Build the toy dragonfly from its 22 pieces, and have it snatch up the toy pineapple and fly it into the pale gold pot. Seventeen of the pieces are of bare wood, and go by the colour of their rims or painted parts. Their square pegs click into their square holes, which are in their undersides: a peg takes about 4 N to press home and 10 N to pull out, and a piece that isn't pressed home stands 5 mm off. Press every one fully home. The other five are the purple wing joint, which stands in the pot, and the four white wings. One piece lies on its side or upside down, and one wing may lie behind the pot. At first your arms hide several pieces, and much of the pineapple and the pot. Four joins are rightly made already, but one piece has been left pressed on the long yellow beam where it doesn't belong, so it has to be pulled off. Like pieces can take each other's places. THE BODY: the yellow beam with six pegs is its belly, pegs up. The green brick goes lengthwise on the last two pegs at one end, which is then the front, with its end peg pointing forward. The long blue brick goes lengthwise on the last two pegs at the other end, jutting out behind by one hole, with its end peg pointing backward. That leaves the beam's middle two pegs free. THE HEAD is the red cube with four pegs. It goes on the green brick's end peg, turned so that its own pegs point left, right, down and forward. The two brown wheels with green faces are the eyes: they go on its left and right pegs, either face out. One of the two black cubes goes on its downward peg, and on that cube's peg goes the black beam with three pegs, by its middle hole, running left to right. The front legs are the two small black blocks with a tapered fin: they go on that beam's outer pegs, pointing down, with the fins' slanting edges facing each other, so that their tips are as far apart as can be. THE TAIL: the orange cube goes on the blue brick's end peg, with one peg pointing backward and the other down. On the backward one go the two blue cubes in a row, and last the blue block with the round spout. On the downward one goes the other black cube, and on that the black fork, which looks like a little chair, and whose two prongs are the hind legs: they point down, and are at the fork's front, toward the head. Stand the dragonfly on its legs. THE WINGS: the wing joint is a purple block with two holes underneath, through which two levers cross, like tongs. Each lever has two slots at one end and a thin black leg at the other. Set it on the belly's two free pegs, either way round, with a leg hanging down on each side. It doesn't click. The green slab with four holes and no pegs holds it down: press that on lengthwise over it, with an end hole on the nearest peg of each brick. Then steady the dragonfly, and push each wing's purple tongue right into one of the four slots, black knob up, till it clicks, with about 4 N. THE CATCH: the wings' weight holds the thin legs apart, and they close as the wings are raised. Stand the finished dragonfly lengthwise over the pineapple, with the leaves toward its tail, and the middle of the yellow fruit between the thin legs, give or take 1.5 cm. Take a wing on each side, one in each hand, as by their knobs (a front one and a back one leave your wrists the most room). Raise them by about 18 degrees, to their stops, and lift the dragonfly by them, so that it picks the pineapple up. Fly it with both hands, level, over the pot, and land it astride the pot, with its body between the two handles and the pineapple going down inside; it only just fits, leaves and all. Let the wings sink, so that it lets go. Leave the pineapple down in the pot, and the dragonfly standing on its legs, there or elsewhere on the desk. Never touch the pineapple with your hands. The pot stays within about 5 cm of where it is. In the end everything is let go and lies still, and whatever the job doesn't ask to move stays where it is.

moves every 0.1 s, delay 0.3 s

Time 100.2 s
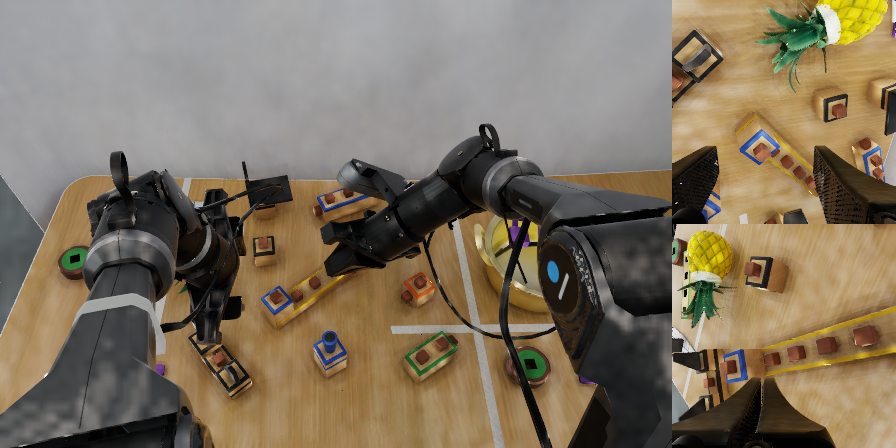C553 R498649341430571495566568531002 L473640332515594531491470595062

R490504498500499504500 L514516500489471486500
R494502499501499503500 L512513499491478489500
R496500499 L509508498494487494500
R496499498 L506505498497493497500
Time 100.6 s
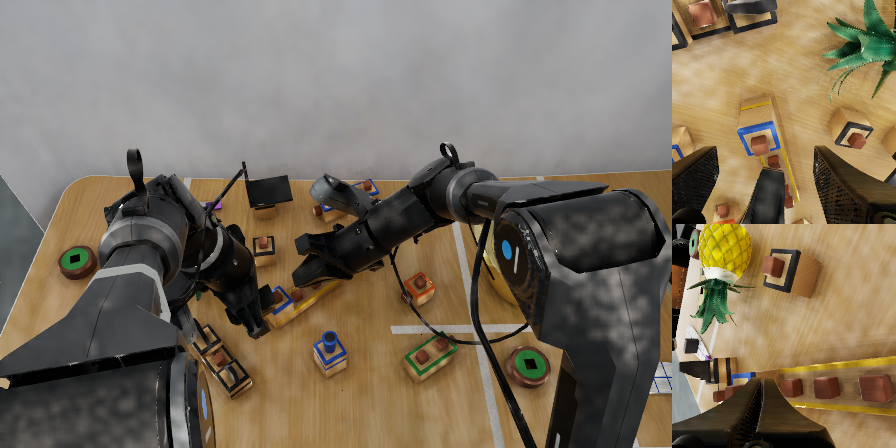C553 R489654341424564489558575532002 L478646332523594524449490586062

R496498498 L504504498498497498500
R496498498 L503504497
R497499499 L503503497
R497499498 L503502497
